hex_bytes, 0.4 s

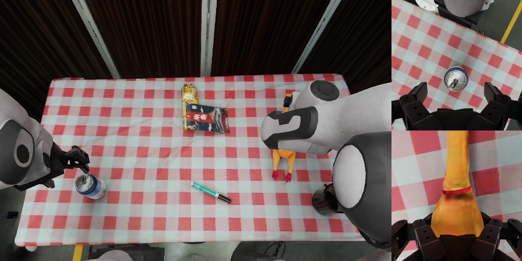R 305 873 336, 0 100 0, 98 0 -18, 48. L -345 686 159, 9 98 -19, -91 0 -41, 85. Camera 899, -1 92 39, 100 1 0

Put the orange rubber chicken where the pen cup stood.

800800800800800800015800800800800800800000
